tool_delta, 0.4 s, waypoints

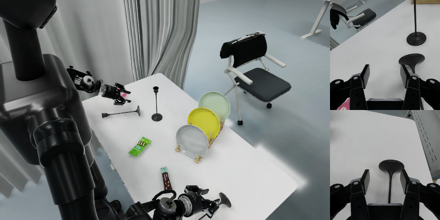R 185 798 350, 73 54 43, 59 -17 -79, 54. L -218 791 959, 80 53 28, 10 35 -93, 59. Camera 901, 0 68 73, 100 0 0

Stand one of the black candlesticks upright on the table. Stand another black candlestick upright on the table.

R441515468504484522495 L464536467484492480490
